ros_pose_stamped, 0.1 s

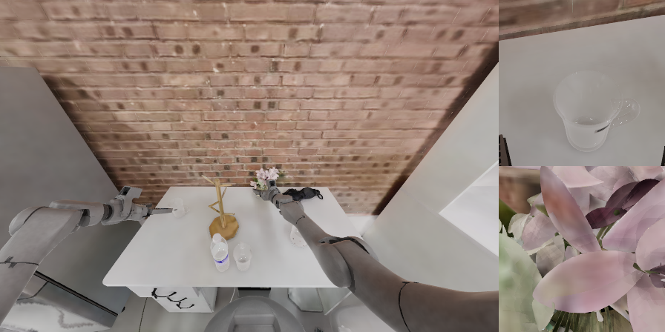R 793 -72 55, 86 24 -46, 27 -96 0, 119. L 539 477 155, 68 -19 -71, -27 -96 0, 116. Base. Camera 51 26 721, 84 -1 -54, -1 -100 0
right_pose: {position: {x: 0.7934, y: -0.0715, z: 0.0553}, orientation: {x: -0.847, y: -0.115, z: -0.515, w: 0.069}}
right_gripper: {position: 0.1187}
left_pose: {position: {x: 0.5388, y: 0.4772, z: 0.1554}, orientation: {x: 0.916, y: -0.125, z: 0.378, w: 0.052}}
left_gripper: {position: 0.1162}
base: {forward: 0.0000, left: 0.0000, turn_left: 0.000}

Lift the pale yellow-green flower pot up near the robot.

right_pose: {position: {x: 0.7946, y: -0.0712, z: 0.0579}, orientation: {x: -0.846, y: -0.115, z: -0.517, w: 0.069}}
right_gripper: {position: 0.1197}
left_pose: {position: {x: 0.5387, y: 0.4772, z: 0.1552}, orientation: {x: 0.916, y: -0.124, z: 0.377, w: 0.052}}
left_gripper: {position: 0.1176}
